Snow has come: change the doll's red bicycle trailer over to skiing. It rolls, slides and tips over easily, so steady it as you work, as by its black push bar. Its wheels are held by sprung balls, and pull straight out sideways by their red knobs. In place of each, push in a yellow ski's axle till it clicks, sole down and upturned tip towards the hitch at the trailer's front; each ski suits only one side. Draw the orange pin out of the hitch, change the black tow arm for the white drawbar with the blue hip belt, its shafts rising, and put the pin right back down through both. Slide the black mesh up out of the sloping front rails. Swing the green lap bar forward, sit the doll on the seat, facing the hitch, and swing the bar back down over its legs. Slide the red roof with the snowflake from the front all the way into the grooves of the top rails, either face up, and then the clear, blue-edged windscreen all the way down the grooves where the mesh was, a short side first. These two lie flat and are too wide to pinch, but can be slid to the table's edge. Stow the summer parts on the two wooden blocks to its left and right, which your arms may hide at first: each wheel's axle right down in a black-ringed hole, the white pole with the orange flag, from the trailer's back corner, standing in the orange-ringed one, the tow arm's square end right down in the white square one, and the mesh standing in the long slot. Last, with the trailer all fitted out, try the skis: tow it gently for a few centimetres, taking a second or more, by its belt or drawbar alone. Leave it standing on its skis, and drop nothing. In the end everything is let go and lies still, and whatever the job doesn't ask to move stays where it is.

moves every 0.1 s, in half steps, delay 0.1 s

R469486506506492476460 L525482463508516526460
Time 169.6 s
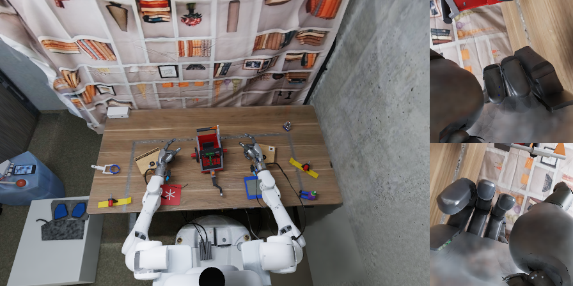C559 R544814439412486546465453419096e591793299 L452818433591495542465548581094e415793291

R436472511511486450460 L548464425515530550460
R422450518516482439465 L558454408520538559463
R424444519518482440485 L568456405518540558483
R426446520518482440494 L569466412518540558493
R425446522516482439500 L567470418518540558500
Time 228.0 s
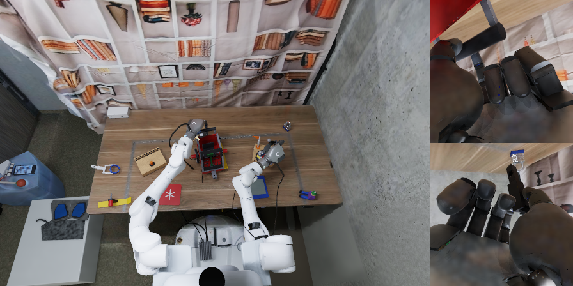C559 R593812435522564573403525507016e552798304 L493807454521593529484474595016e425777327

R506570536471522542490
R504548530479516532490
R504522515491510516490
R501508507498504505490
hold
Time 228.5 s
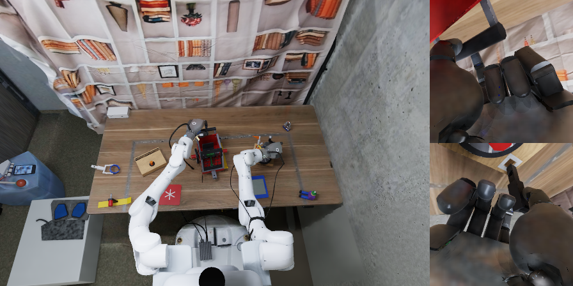C559 R593826441511581557402500519016e546785324 L493807454521593529484474595016e425777327

hold
hold
hold
R499502502495500502490
R501506503491498505490
R503512503494498504490
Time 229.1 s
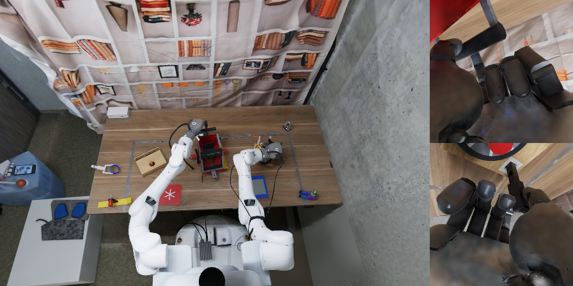C559 R593828441510583555402499519016e546785325 L493807454521593529484474595016e425777327

R505518502
R502516501
R501510498
R497506497
R497504497
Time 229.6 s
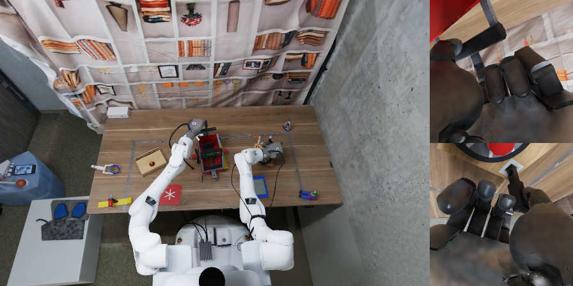C559 R594829442509583554402498519016e547784326 L493807454521593529484474595016e425777327

R497504497
R499504497
R499504497
R499504497
R497504497
R497504497
R499504497
R499504497
R499504497
R499530497
R499558497498498504490
R497550497
R498524495
R499506497
R499504497
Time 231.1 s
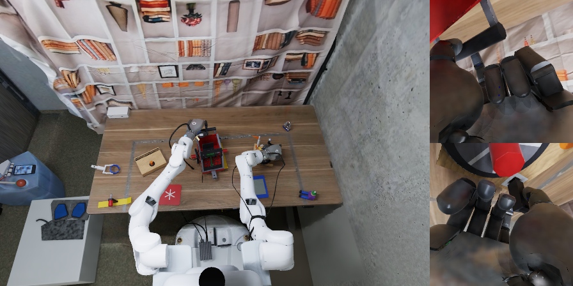C559 R594836442507584554402497518016e547785326 L493807454521593529484474595016e425777327

R499504497
R499504497
R499506497
R499506497
R499504497
R499504497
R499504497
R499504497
R499504497
R498504499498500499529 L500500500500500500519
R498504499498500499529 L500500500500500500519
R500502500500500500520 L500500500500500500515
R501494503
R501494503
R501494503
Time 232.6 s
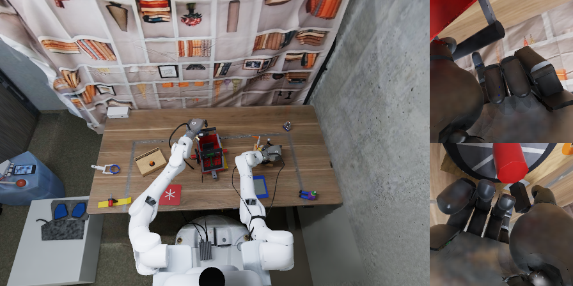C559 R594837441507584553402497518038e547785324 L493807454521593529484474595028e424777326

R500494504
R502494505
R502494505
R490474478 L491470490
R479456449503496499500 L481440479
R439446456513476486500 L440448463501506503500
R407450474523456473500 L407480448500510504500
R381462487525444467500 L377516442497510507500
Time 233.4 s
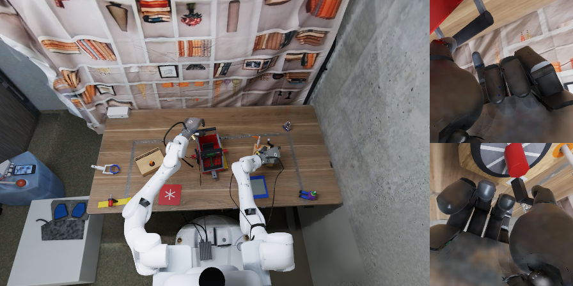C559 R586829435506581559400501508038e549792314 L486799449521594528487475596028e416775323

R377466492524440465500 L380524440498512510500
R379460501519438462500 L376526443498512510500
R381458507515438461500 L376526445498510510500
R384446515511438461500 L371528450498508514500
R386440522504438460500 L370530454499508517500
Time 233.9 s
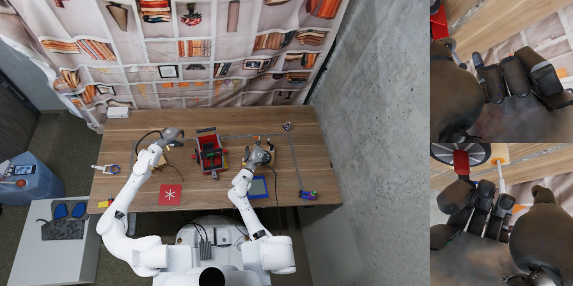C559 R557820435494570571413531461038e563801295 L456806434516596523499477597028e396769307

R383430523502438461500 L366534461498506519500
R379420526499438462500 L364536466497506523500
R376416524496440465500 L365534469498504525500
R376414524492444468500 L364532471498504525500
R376424533487442475500 L366532472498502525500
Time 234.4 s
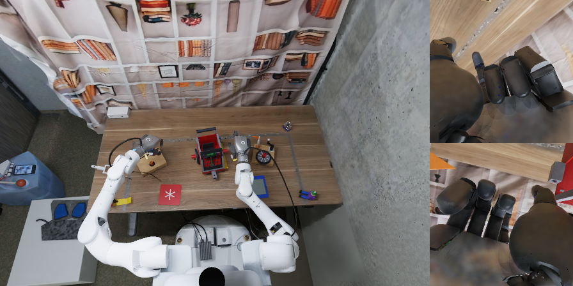C559 R528807439480578559457547423038e583794305 L424814425498598521510479597028e385758298

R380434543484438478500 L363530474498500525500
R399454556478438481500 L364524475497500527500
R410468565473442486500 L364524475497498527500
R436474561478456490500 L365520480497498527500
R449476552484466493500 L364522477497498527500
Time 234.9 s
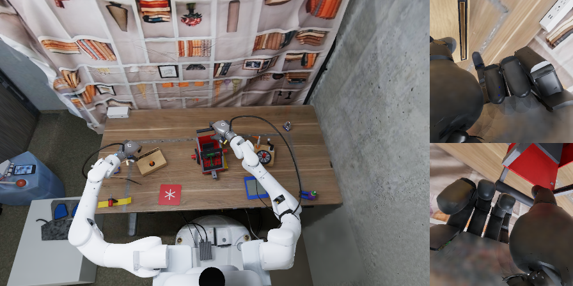C559 R500801448469591526509530405038e585777330 L390820419475595520515484597028e382751295

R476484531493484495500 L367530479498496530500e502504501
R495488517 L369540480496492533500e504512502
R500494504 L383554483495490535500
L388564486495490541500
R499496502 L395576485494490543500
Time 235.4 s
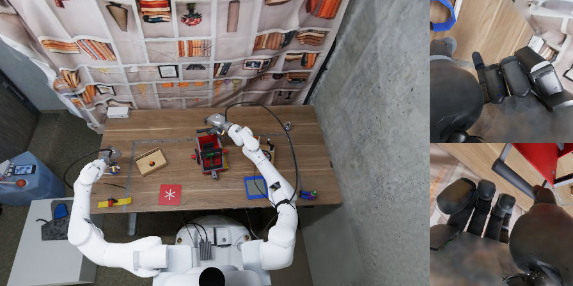C559 R495799452469593517520524405038e579767340 L356830414445582514514492599028e382752296

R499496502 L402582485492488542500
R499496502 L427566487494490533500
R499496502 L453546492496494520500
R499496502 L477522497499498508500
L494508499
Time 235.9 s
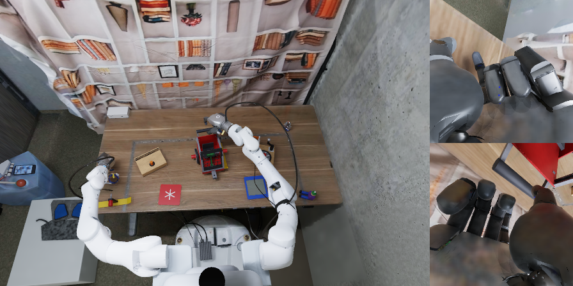C559 R495799452469593518520525405038e579767340 L336844411423563506509501600028e386758299

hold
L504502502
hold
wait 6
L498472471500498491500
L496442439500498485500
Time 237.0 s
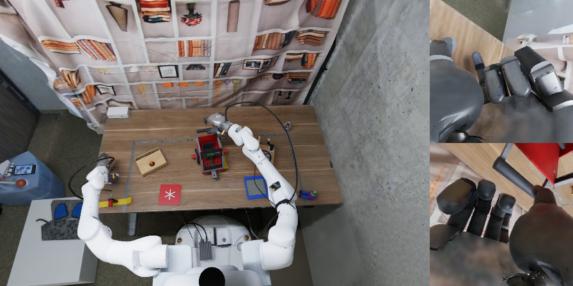C559 R495798453469593518520525405038e579767340 L337844410424565506508500600029e386758299

L490474419497498481500
L503528418494500478500
L512546442493500486500
L497520472
L495498498
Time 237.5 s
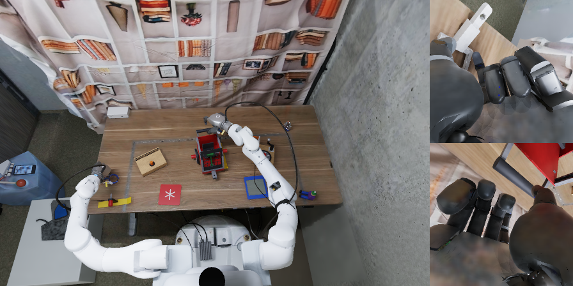C559 R495798453469593518520525405038e579767340 L338844395435576503506501600029e381751288

L496494500
L496496498
L496496498
L498496499
hold
hold
L496498498
L496498498
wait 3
R495516502 L491506500
R491530505 L485512500
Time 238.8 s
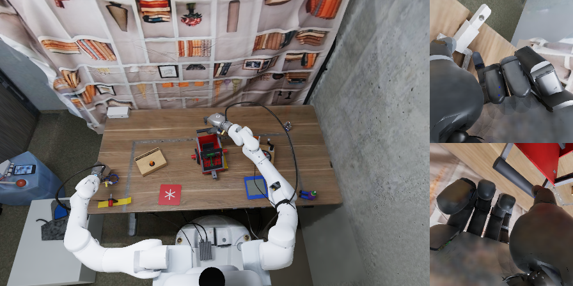C559 R495798453469593518520525405038e579767340 L337844395434575503506501600029e381752289

R487548505 L478528501
R484554506496500498500 L471540501
R489538504 L481530498
R496514500 L492512499
hold
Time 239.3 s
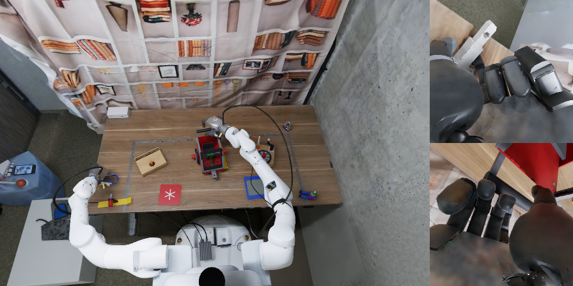C559 R492807454469594517520524405038e575768340 L331849395434575503506501600029e383756293

L505502502
L506504501
L506504501
L506504501
L506502501
L506502501
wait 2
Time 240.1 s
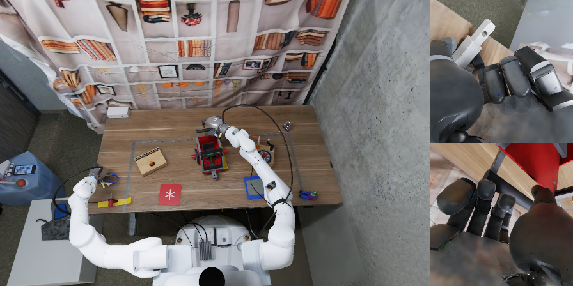C559 R492807454469594517520524405038e575768340 L332849395434575503506501600029e383756293

hold
R502500501500500500460 L500502500501500498469
R502500501500500500460 L500502500501500498469
R500502500500500500487 L500502500500500500487
R500502500500500500487 L502500501500502500487
